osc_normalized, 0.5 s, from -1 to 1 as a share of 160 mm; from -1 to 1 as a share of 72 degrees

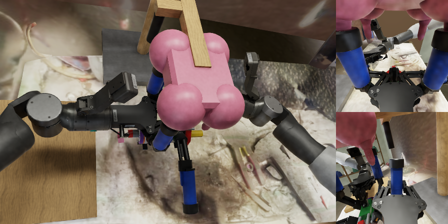R 508 -29 186, 29 95 12, 94 -26 -22, 30. L 406 0 181, 4 -100 -5, -100 -4 0, 8. Camera 154 193 707, 43 -30 -85, -11 -95 28

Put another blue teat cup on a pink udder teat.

[-0.116, -0.009, -0.004, 0.011, -0.293, 0.017, 1.00, 0.000, 0.000, 0.000, 0.000, 0.000, 0.000, 1.00]
